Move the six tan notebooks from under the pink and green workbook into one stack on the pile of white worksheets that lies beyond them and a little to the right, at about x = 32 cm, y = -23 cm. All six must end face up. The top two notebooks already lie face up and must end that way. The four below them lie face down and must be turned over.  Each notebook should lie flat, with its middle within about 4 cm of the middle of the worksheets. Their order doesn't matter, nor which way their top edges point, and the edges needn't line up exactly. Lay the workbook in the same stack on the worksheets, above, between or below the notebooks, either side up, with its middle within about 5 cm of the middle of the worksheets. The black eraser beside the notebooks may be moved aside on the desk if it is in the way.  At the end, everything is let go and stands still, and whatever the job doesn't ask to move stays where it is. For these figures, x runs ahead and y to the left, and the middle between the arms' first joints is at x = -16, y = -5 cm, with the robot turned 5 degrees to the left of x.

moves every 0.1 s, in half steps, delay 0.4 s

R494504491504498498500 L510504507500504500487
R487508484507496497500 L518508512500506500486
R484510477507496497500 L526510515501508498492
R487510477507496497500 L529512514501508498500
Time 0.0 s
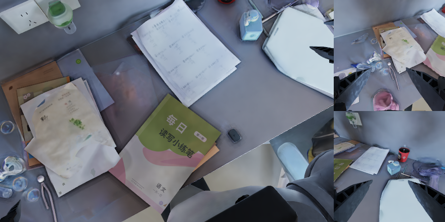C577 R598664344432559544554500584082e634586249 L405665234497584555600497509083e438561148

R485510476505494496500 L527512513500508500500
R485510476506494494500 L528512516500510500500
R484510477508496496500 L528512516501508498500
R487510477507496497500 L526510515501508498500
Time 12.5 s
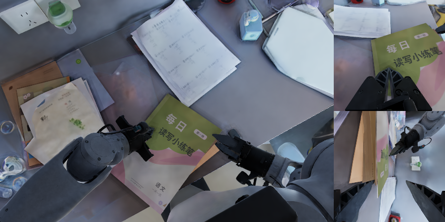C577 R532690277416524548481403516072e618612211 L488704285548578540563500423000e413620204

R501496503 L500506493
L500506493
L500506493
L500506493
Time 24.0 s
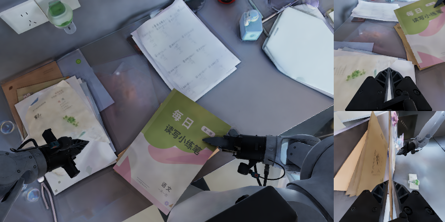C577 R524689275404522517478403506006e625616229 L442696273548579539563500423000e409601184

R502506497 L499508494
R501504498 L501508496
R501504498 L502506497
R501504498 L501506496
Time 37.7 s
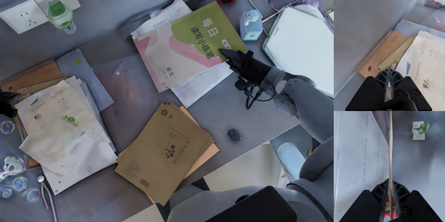C577 R538692345421514560489401508006e613638248 L384703310524584548590500455000e416614228

L501508498
L503508499
L503508499
L504508498
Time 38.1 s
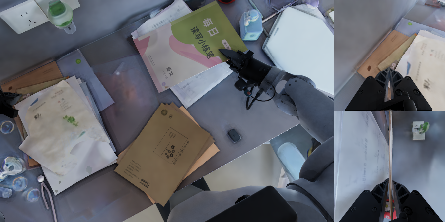C577 R538692345421514560489401508006e613638248 L384704310524584548590500456000e417615229

L504508498
L504508498
L503510499
L503508499
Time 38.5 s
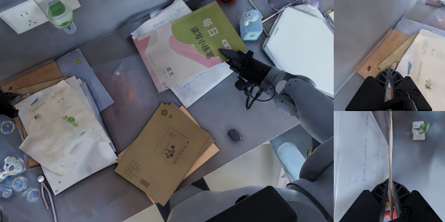C577 R538692345421514560489401508006e613638248 L384705310524584548590500456000e417616230

L504506498
L500500500
hold
hold
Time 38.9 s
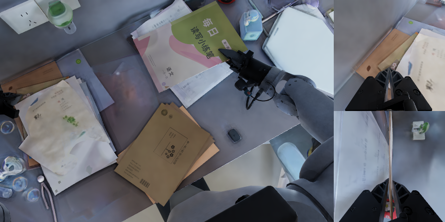C577 R538692345421514560489401508006e613638248 L384706310524584549590501456000e418616230

hold
hold
R500500500498500496515 L503500492
R500502500494500494515 L506498484
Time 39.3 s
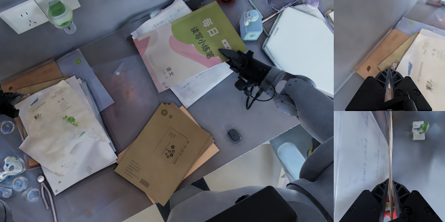C577 R538692346421514560489401508006e613638248 L384705310524584548590500456000e418616231

R501506498487500484524 L508498481
R499512497478500471515 L513500484
R497508498478498468521 L517502489
R497508498479498470514 L517502489
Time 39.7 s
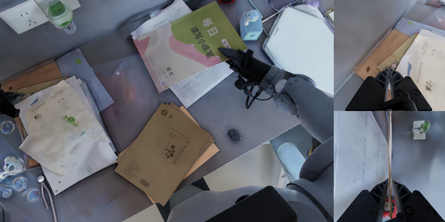C577 R537692346422519560485402512022e615636248 L385705309524584548589500455000e416615228

R497508498478498468521 L517500489
R497508498477498470514 L516500491
R496506499478498471521 L511500495
R495504504479498470514 L504500498
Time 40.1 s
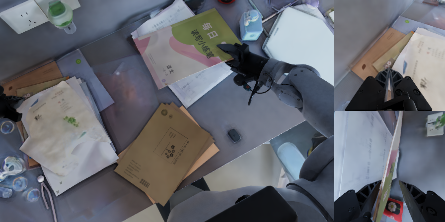C577 R537694347428541555467409525046e618633250 L387705307524584548589500455000e414614222

R503504495489498483507 L498494499
R512500489 L498488499
R526514476 L497486501
R528516476 L496482502
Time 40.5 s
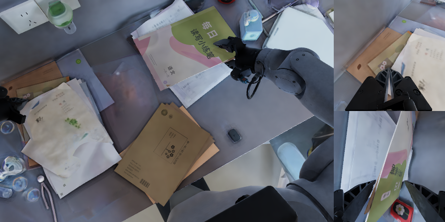C577 R537697346440566546448425541073e620630255 L389705306524584548589500455000e413614219

R523514479 L496484502
R521512480 L498478499
R519508479 L501472498
R521508480 L499466497
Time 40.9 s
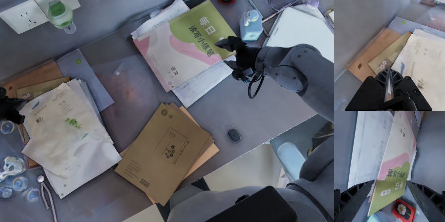C577 R541696344440565546448424540073e621628255 L389703305524585548589500455000e412612218

R521508480 L501466496
R521506480 L501466496
R518506481 L499470497
R513500477 L499480502
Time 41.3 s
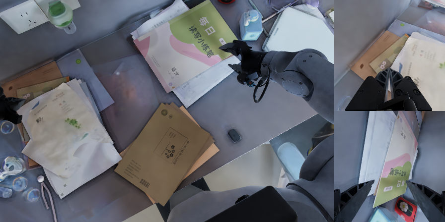C577 R544697341440565546448424540073e623626252 L389699304524585547589500455000e410610215

R509490475500498500500 L499492502
R509486472 L501496503
R510490471500500500500 L499496502
R508496477 L499496502
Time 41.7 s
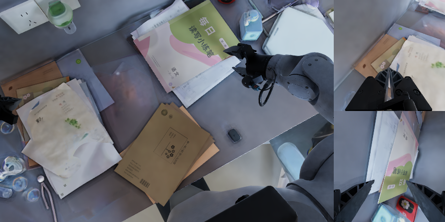C577 R546695339440565546448424539073e624623249 L389695304524585548589500455000e409608212

R507496478499500502500 L499496502
R506488477
R507488476500500500500
R507490476
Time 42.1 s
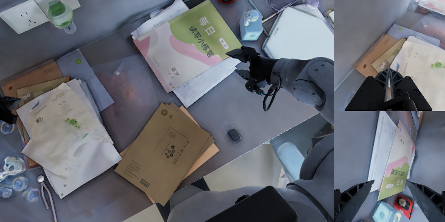C577 R547692335438563547449423538073e626621245 L390695304524585548589500455000e409608212

R507494478499500502500
R506494480
R508496481
R505496482500500500500
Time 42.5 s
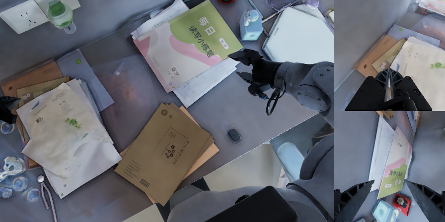C577 R547689332437562547450422537073e626619241 L389694304524584548589500455000e409608212

R506498484
R506498484
R504498486
R504500486
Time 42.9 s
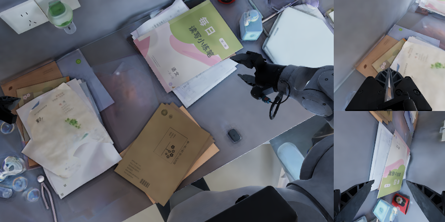C577 R548686330436560548451420536073e627617238 L389694304524584548589500455000e409608212

R505500489498500499500
R505500489
R505500489499500502500
R502502489
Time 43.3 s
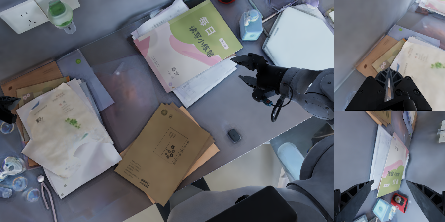C577 R548685328436560548452420536073e627616236 L389694304524584548590500455000e409608212

R504504491
R504502491
R506502492
R506502492
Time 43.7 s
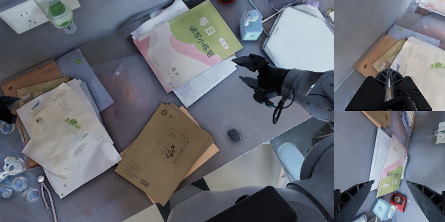C577 R548683327435559548453419535073e627615234 L389694304524584548590500455000e409608212

R504502491
R504502491
R504502491
R504502491498500499500
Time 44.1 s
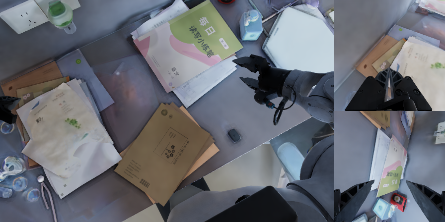C577 R548683326435559549453419535073e627615233 L389694304524584548590500455000e409608212

R504502491
R504502491
R504504491
R503506492
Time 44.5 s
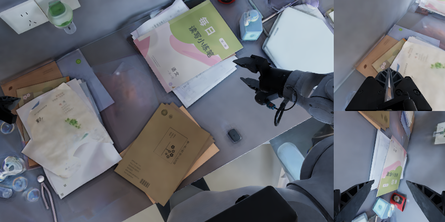C577 R549682325435558549453419535073e627614232 L389694304524584548590500455000e409608212

R503506495
R503506495
R503506495
R503506495
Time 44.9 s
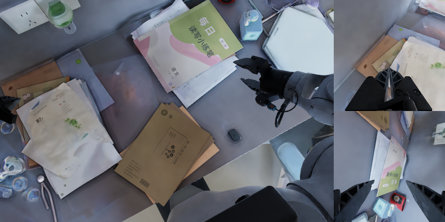C577 R549681325435558549453419535073e627613231 L389694304524584548590500455000e409608212

R502504497
R502502497
hold
hold
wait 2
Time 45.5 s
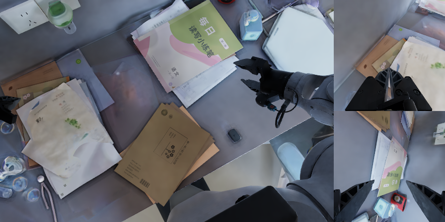C577 R549682324435559548453419536073e627613231 L389694304524584548590500455000e409608212

R498504489 L512500496
R497506476 L522500493500502500500
R496508471500502500500 L527502489
R497508469 L526504486500504500500
R497508469497502501500 L528504487
R497508469 L527504489500504500500
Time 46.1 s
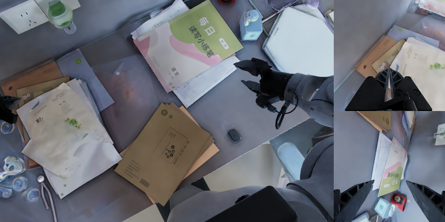C577 R549682322435559548452419535073e627613230 L391693304524584548589500455000e409607210

R496508471498502499500 L527504489500506500500
R496508471 L525504488
R496506471 L525506488500504500500
R498508470498502499500 L526506486
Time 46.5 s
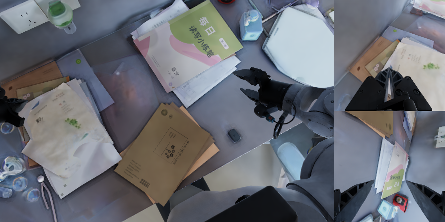C577 R548684316436560549452420536073e626611225 L397693302525584548588500453000e408607206

R497508469 L526504486499504497500
R494508469 L529504486
R496508471497502501500 L528506487500504500500
R498508470 L528506487
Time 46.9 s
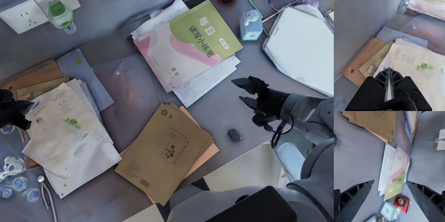C577 R548686310438561549452421537073e625609221 L402693300527584548587501450000e408606203

R497506469 L526506486500504500500
R497508469498502499500 L526506486498506499500
R496508471 L526506486
R496506471 L528506487501504498500
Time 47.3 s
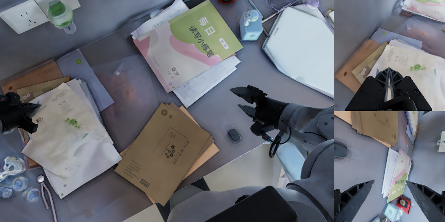C577 R547687305438561549452421538073e624607218 L407693298528583548586501448000e408605201

R496506471498502499500 L527506484
R497508469 L527506484500504500500
R497508469 L528504487
R497508469498502499500 L528506487498504499500
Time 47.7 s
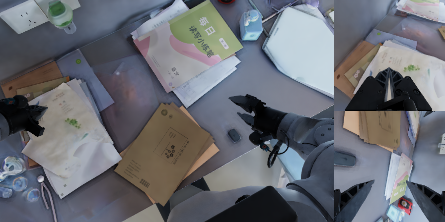C577 R546688298439562549451422539073e623604215 L413693296530583547584500446000e408605198

R497508469 L526506486498506499500
R496506471497502501500 L526506486
R497508472 L526506486500504500500
R496506471 L529506486
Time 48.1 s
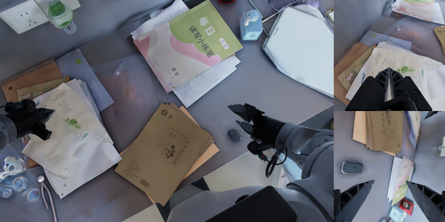C577 R546690293440563549451422539073e622602212 L417693295532582547583500444000e408604196

R497508469498502499500 L526504486501504498500
R498508470 L528504487
R496506471 L526506486498504499500
R496508471498504499500 L529506486498506499500
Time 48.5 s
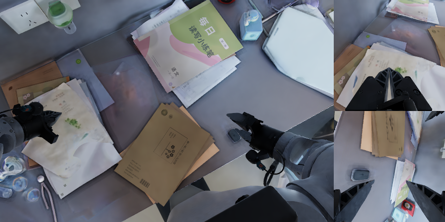C577 R545691288440563549451423540073e621599210 L422693293533582546581501441000e408604195

R497508469 L526506486
R497506469 L526506486500504500500
R498508470 L528504487
R498510470 L528504487501504498500
